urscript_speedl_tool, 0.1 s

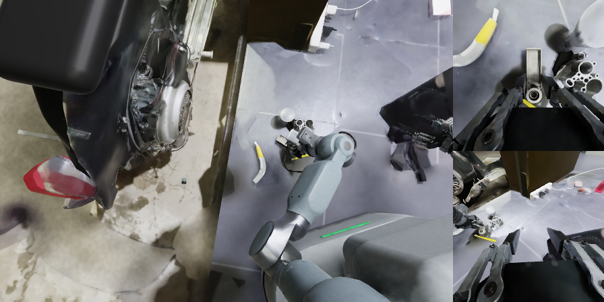R 598 893 262, -44 59 68, 83 -1 56, 59. L 249 1098 225, -24 94 23, 55 -7 83, 31. Camera 1284, 0 98 18, 100 0 0

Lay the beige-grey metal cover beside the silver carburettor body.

speedl(in_tool([0.000, 0.000, 0.000, 0.00, 0.00, 0.00]), a=5) # right
rq_move(104) # right
speedl(in_tool([-0.011, 0.002, -0.008, 0.00, 0.00, 0.00]), a=5) # left
rq_move(255) # left
